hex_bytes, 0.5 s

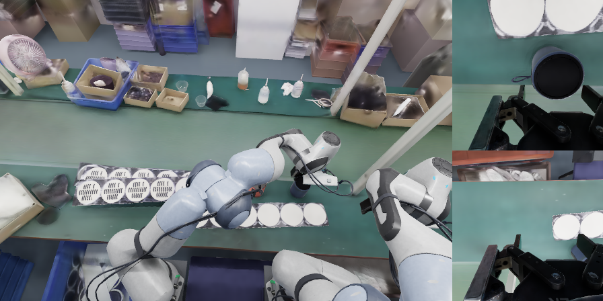R 579 863 302, 0 100 -1, -100 0 5, 88. L 401 1025 520, 1 100 2, -100 1 4, 88. Camera 1123, 2 83 55, 100 -3 0

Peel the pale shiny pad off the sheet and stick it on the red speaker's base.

800800800800800800000B3DBB67E38128004203FD
